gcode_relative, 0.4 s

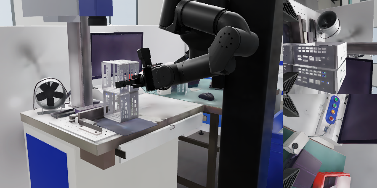R 477 -448 193, 76 29 -59, 36 -93 0, 108. L 264 218 194, 95 -16 -27, -16 -99 1, 108. Camera -657 1115 456, 66 -72 -23, -74 -67 0

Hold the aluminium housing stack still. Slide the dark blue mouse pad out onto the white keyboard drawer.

T1 G91 G1 X-14.4 Y26.2 Z-2.0 A1.3 B-1.2 C4.6 S91.7
T2 G91 G1 X-12.6 Y0.5 Z-4.0 A-4.9 B1.5 C-0.4 S91.7
